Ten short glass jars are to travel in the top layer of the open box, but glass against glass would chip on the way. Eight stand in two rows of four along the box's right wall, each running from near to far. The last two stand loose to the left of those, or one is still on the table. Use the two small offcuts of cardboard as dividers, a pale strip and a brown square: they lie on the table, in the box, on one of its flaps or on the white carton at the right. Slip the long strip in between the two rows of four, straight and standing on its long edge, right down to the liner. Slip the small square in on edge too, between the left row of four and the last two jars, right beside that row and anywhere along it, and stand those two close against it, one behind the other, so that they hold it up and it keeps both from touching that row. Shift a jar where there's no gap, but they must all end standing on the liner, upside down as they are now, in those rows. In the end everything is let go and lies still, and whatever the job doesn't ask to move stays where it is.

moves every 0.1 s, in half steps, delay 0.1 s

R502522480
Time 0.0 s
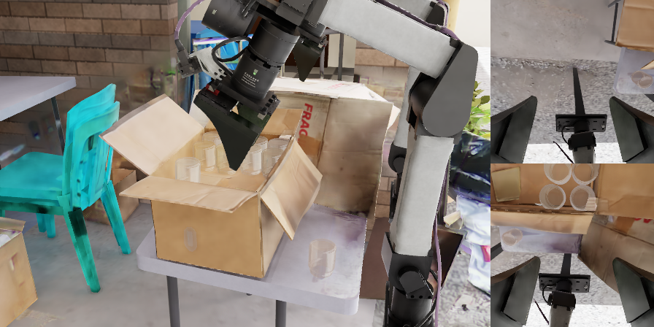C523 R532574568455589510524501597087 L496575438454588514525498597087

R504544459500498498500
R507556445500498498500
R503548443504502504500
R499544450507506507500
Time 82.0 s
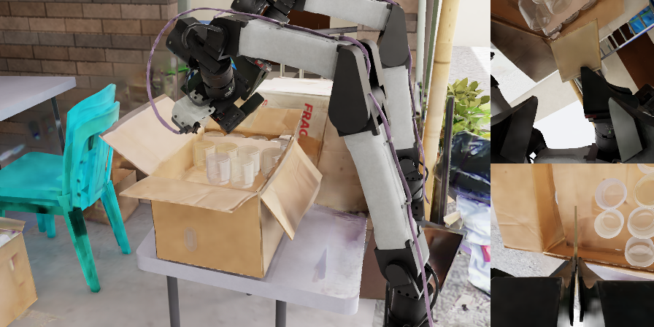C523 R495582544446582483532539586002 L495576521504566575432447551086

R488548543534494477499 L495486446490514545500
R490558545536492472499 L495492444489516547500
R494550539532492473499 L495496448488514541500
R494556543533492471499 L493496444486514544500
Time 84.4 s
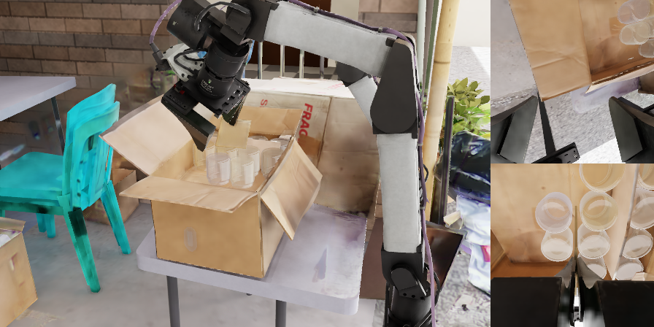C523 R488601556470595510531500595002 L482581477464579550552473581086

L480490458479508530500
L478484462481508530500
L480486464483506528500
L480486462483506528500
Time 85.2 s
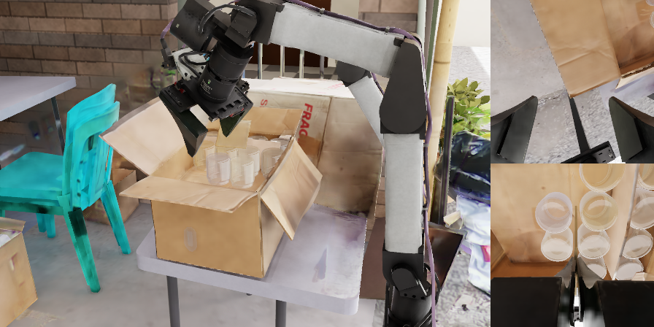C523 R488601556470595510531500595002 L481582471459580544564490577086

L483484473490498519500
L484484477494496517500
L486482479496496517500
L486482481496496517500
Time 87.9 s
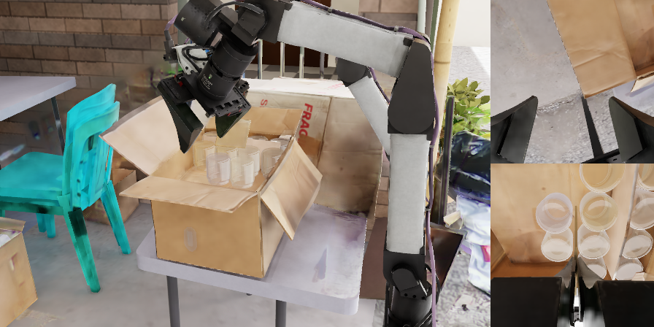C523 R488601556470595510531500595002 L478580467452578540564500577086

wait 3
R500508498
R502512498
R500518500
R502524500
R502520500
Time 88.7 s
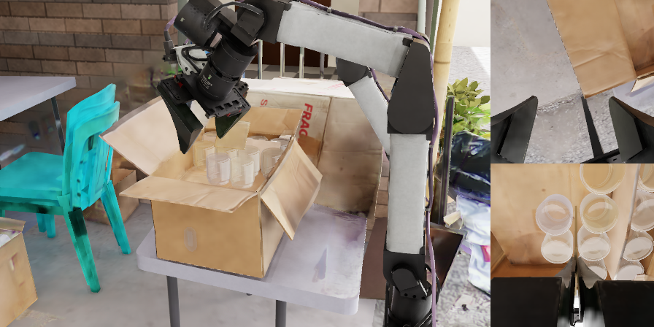C523 R487603556470595510531500595002 L478580467452578540564500577086

R500518500
R500516500
R500516500
R502518500500498502499
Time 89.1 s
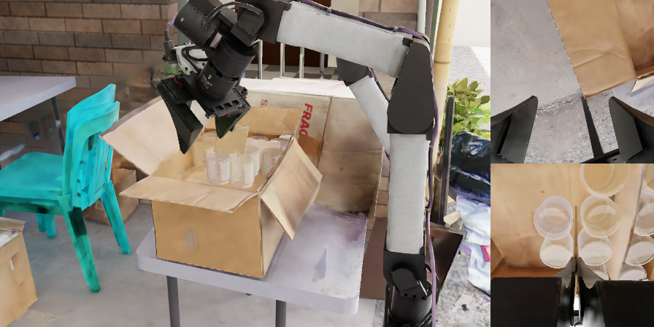C523 R487605556470595510531500595002 L478580467452578540564500577086

R502518500
R502518500
R500516500500498504499
R502518500
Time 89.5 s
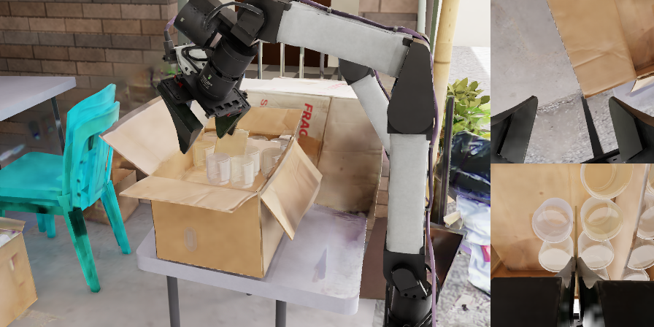C523 R487607556470595510531500595002 L478580467452578540564500577086

R504518500500498504499
R502516500501498506499
R500518500501498506499
R500516498501498506499
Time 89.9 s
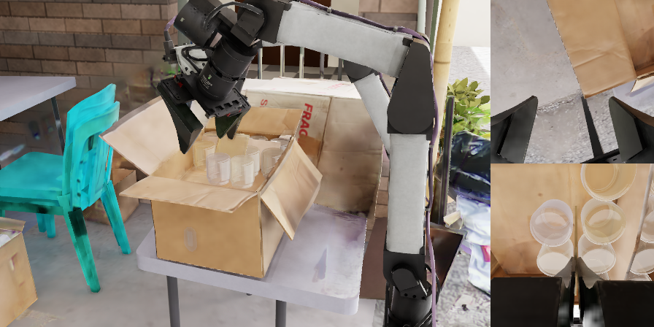C523 R487610556468594510531500595002 L478580467452578540564500577086

R498518498501498506499
R500520498501498506499
R500518500
R500518500
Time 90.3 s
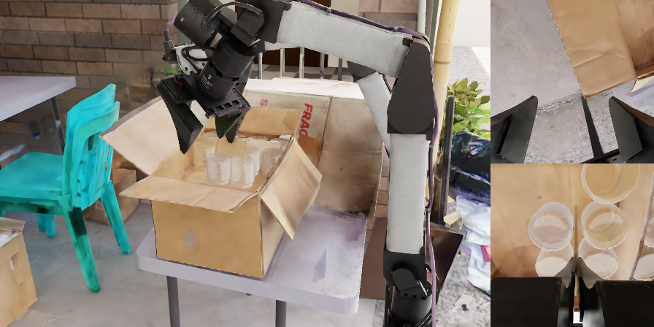C523 R487613556466594510531501595002 L478580467452578540564500577086

R500518500
R504518500
R506520497
R508520497
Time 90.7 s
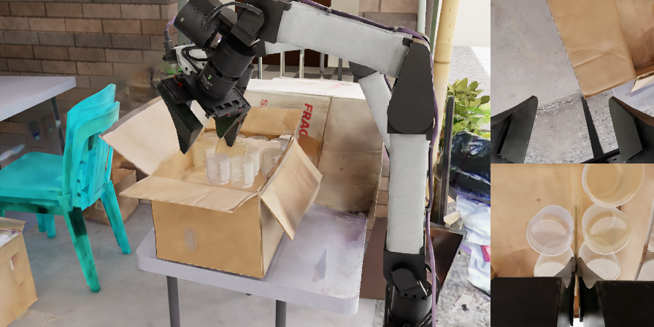C523 R486615556465593511531501595002 L478580467452578541564500577086

R508518497500498498499
R508518497
R508520497500498496499
R508522499
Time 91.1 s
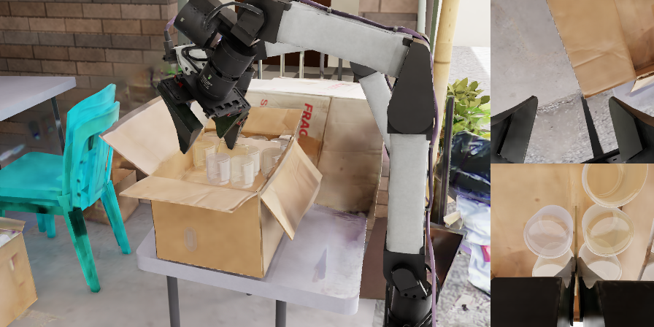C523 R487617556465593511531501595002 L478580467452578541564500577086

R510526499499498494499
R510530499499498492499
R510534497499498490499
R510536497499498490499
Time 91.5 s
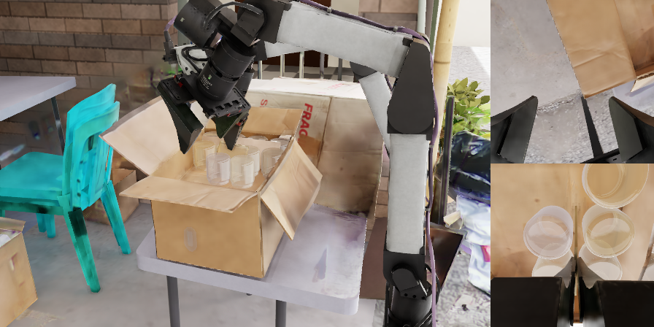C523 R486617556465593511531501595002 L478580467452578541564500577086

R512540499499498488499
R512546499499498488499
R512544499499498488499
R512544499499498488499
R510542499499498488499
R510542499499498488499
R510542499499498488499
R510540499499498488499
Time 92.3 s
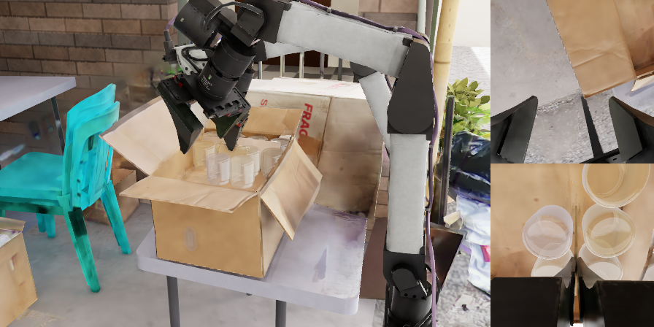C523 R487618556466594510531501595002 L478580467452578541564500577086

R508532499499498492499
R504516498
R500504500
R500504500
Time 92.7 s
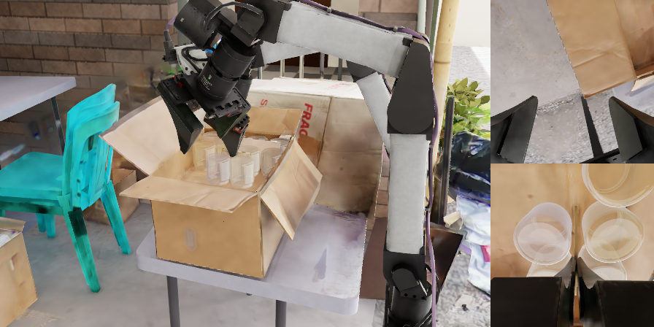C523 R488622556470595510531500595002 L478580467452578541564500577086

R500504500500500500514
R500504500500500500505
hold
R498496500
R498496500
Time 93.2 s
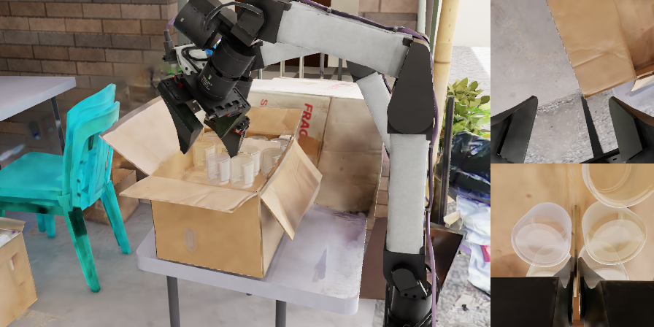C523 R488623556470595510531500595004 L478580467452578541564500577086

R500496500
R500496500
R500496500500500500505
R500496500500500500505
R500496500
R500496500
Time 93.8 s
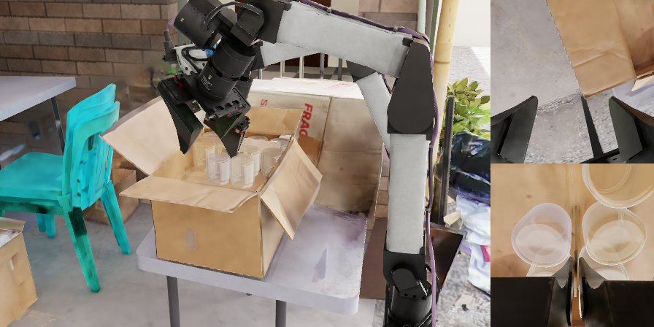C523 R488623556470595510531500595006 L478580467452578541564500577086

R500496500
hold
R498482500500500504500
R498468500501500508500
R500446500501500514500
R500422498502500520500
R499418492506486520506
R498418484510472517506
R496432474513460511511
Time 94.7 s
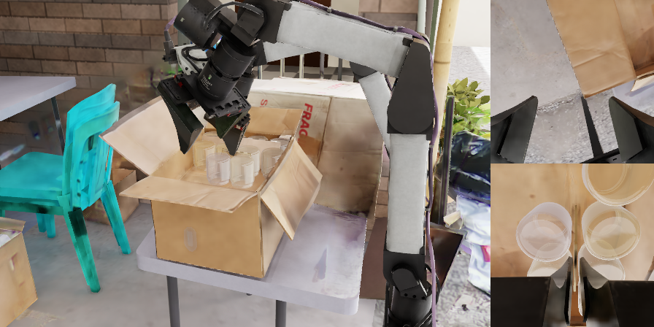C523 R487618556466593510527499596011 L478580467452578541564500577086

R499450466515450505508
R502460462516446498512
R504466463518446496508
R503468466518444496512
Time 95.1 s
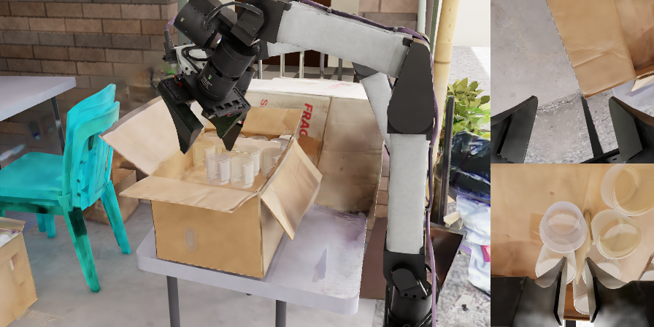C523 R486614551462592509506493600023 L478580467452578541564500577086

R505476465518444494508
R505484465517444492512
R505488465517444490508
R503494466517444490512
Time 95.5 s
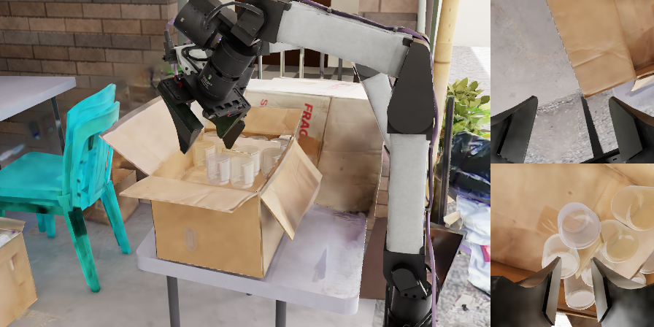C523 R485610546461592506479485597037 L478580467452578541564500577086

R503498466517444490508
R505502467517444490512
R503500468517442490508
R501502470517442492507
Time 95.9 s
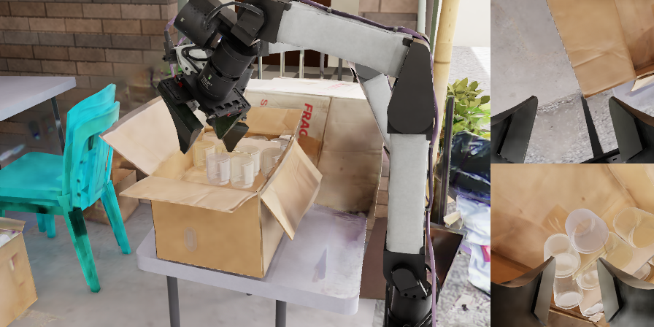C523 R484610540463593504451477584054 L478580467452578541564500577086

R501504470517442492500
R503508474515442492500
R504512476515442490500
R506520479515442490500
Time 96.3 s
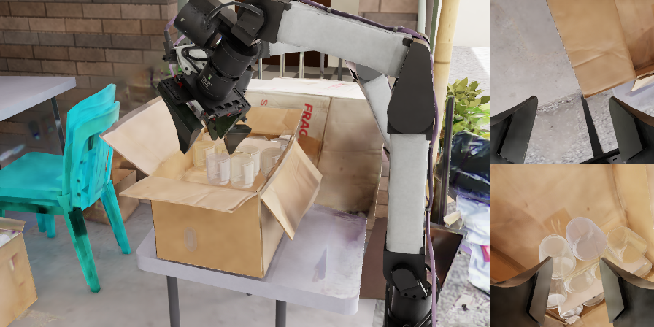C523 R483610537463593502432471567056 L478580467452578541564500577086

R508528479515442490500
R510538483515442489500
R509542485513444491500
R503548488509460491500
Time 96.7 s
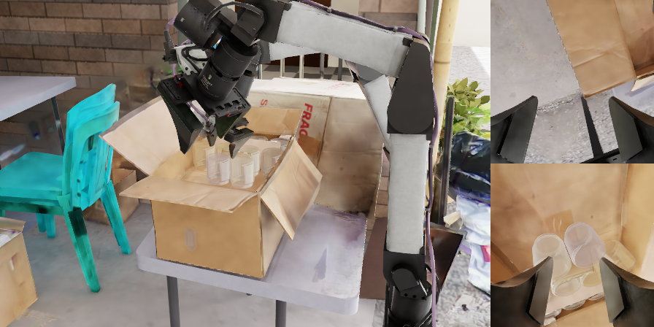C523 R484613535467595500415471544056 L478580467452578541564500577086

R499558488505474487500
R497564488501486486500
R497574490500492484500
R501558492499494488500
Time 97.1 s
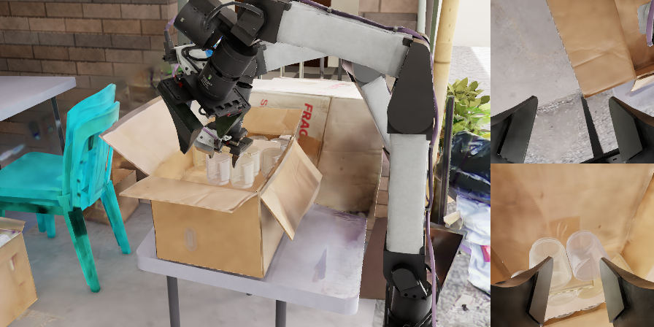C523 R485622535475597500408476532056 L478580467452578541564500577086

R504540502497496492500
R509530509497498494500
R509526509497498494500
R511522513
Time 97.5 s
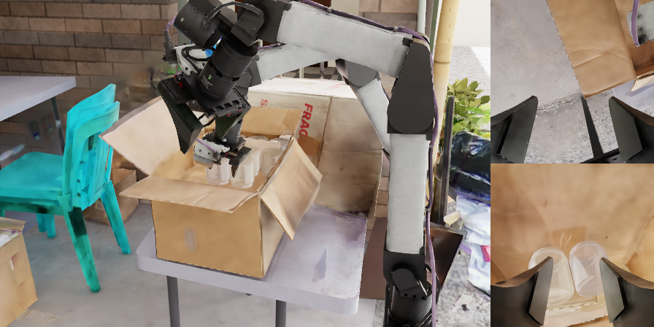C523 R485626535478597501407478530056 L478580467452578541564500577086

R512518517
R512516521
R514512521
R512506519
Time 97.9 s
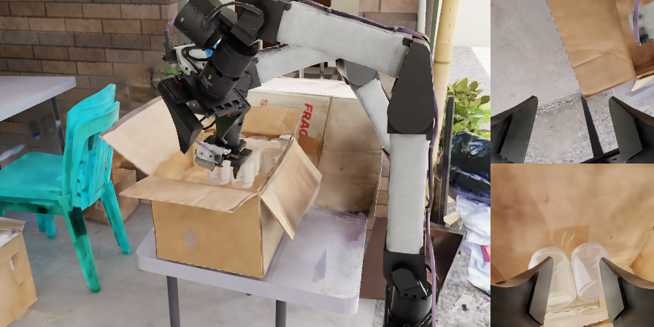C523 R485628537479598500407480529056 L478580467452578541564500577086

R512504519
R512500519
R512498519
R511494515
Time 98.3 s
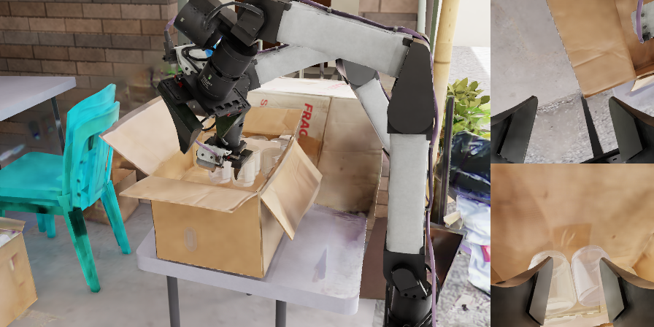C523 R486630539480598500406481529056 L478580467452578541564500577086

R511492511
R511490509
R511490509
R509488509
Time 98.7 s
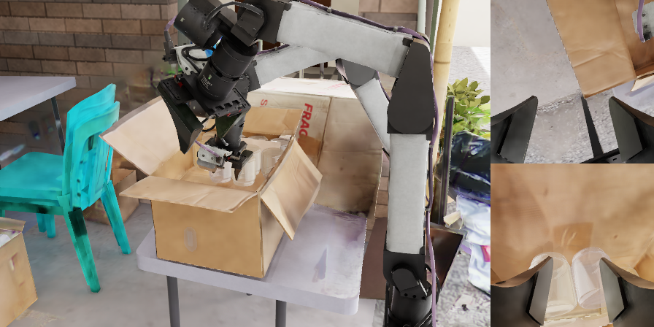C523 R486631540481598500406482529056 L478580467452578541564500577086

R509486507
R505484506
R502486502
R500490500
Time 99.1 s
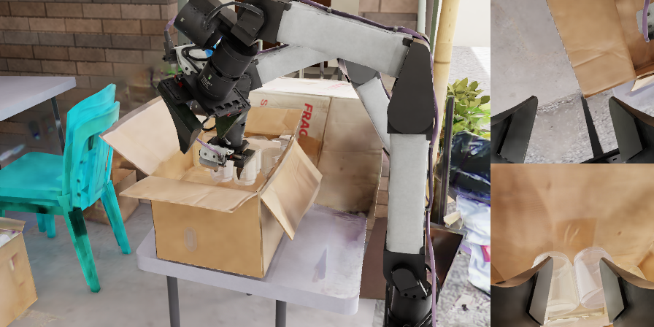C523 R487629541480598499406481530056 L478580467452578541564500577086

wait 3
R497492490500500502500
R494482478498500504500
R492450479499500512500
R492420481498500520500
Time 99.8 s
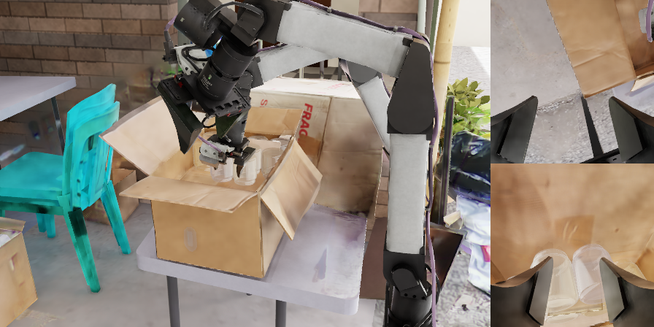C523 R487628541479598499407480530056 L478580467452578541564500577086

R504398483490508525500
R517394488486514525500
R544414494476522518511
R568444497467528507511
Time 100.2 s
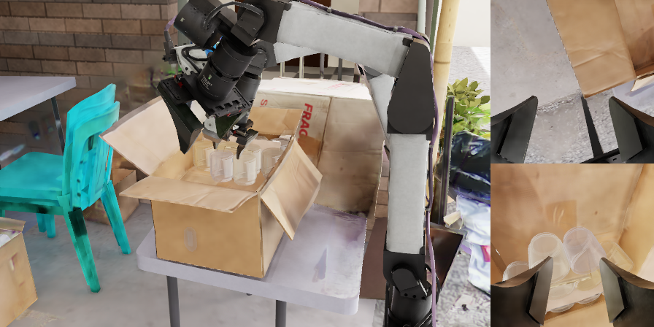C523 R488613540466594497411469533058 L478580467452578541564500577086

R560480500470524499507
R560482502468528497507
R564480496466528497507
R558482494468524497505
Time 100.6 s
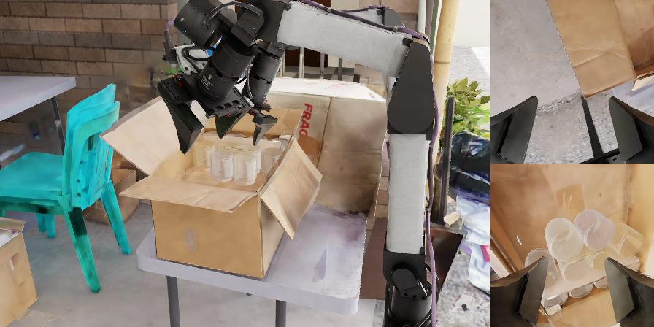C523 R497606542461591489417470548070 L478580467452578541564500577086

R562470496466524501508
R566468496462526502508
R560478494468522499505
R562472494466524499507
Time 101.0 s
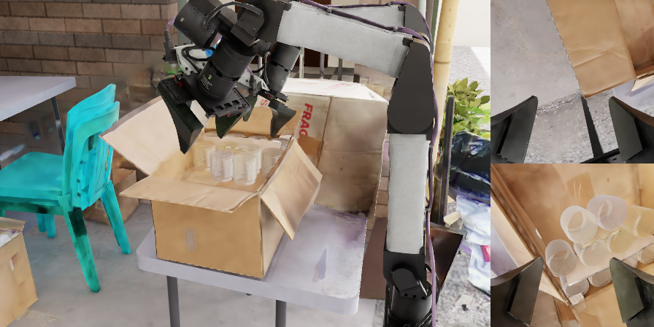C523 R507600545455588482426475562080 L478580467452578541564500577086

R565472492462524500507
R562480492464520498505
R566474494464520499500
R561474488464518499500
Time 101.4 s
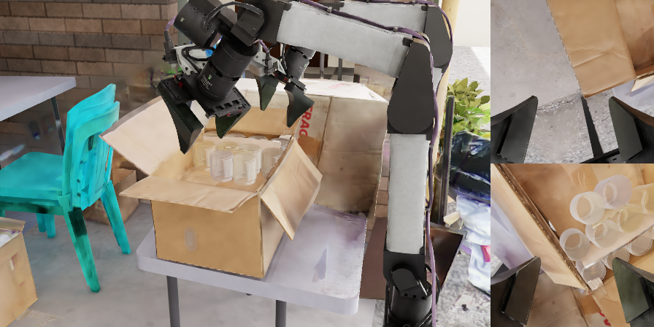C523 R517593548448582476436481575086 L478580467452578541564500577086

R561478490464518499500
R543486484470512497500
R534490483472508497500
R529494483474506497500
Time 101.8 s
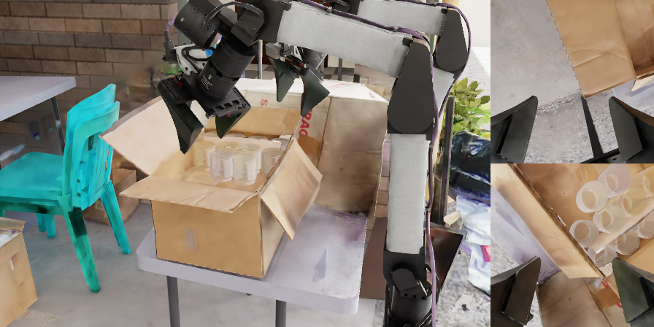C523 R524589549443577472444488582086 L478580467452578541564500577086

R531494487476508496500
R529492485478506498500
R525492484480504498500
R521496484480504496500
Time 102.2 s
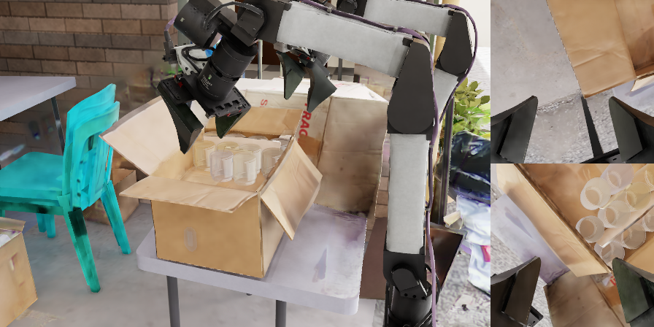C523 R528587550440575471448491585086 L478580467452578541564500577086

R519498484482504496500
R519498484482504496500
R519498486482502498500
R513500485483502496500
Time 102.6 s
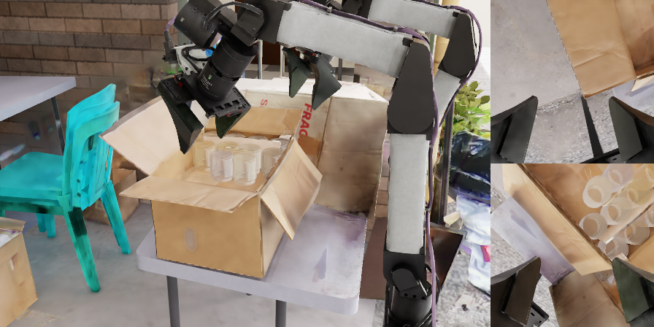C523 R531585550439573469450494586086 L478580467452578541564500577086

R507502485485500495500
R502504484487498495500
R502504484489498495500
R501504486489498495500
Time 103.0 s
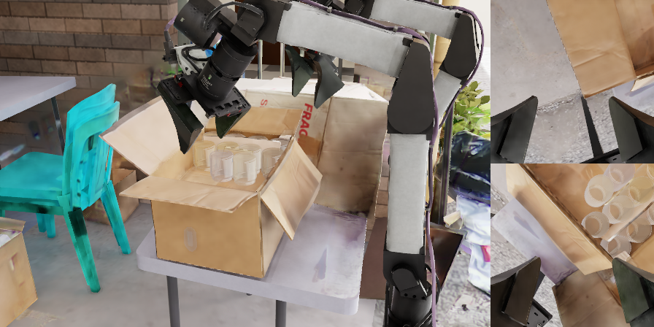C523 R532585550438572468451496587086 L478580467452578541564500577086

R501504486489498495500
R501504488492498497500
R499504492494500497500
R498504496
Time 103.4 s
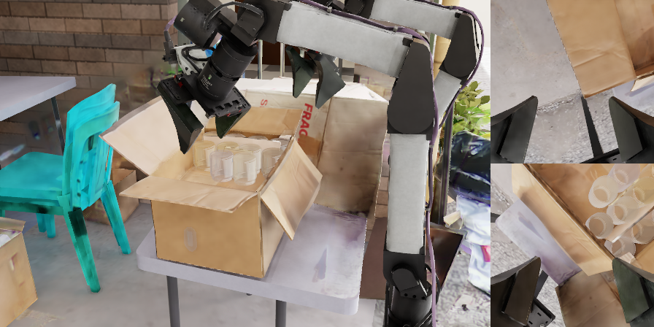C523 R533585549439572466450499587086 L478580467452578541564500577086

R498504498
R496504498
hold
hold
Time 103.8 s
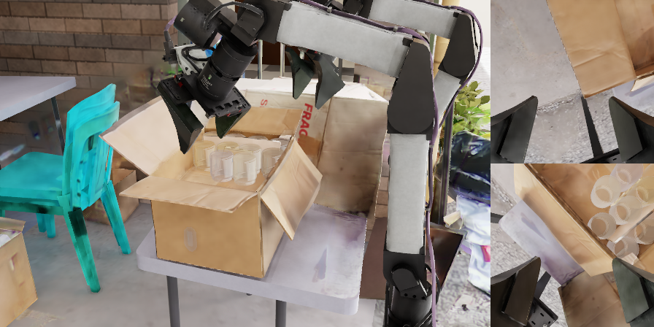C523 R532585549440572465451501587086 L478580467452578541564500577086

hold
hold
hold
hold
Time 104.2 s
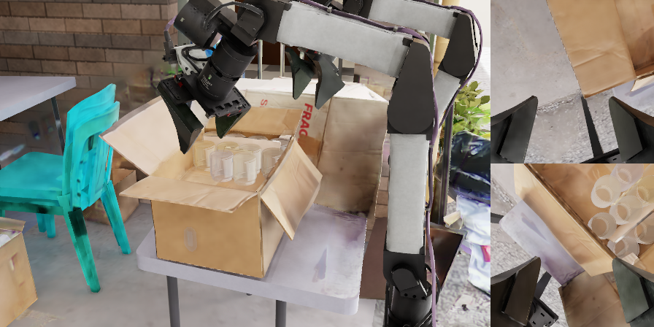C523 R532585549440572465451501587086 L478580467452578541564500577086

hold
hold
hold
hold
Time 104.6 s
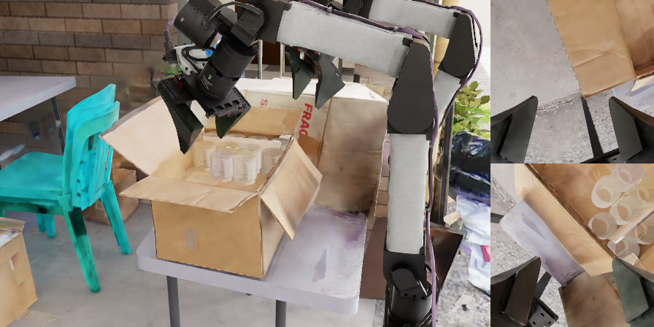C523 R532585549440572465451501587086 L478580467452578541564500577086

hold
hold
hold
hold
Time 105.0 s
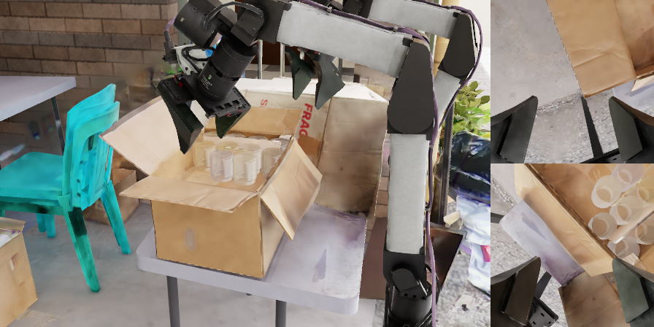C523 R532585549440572465451501587086 L478580467452578541564500577086

done
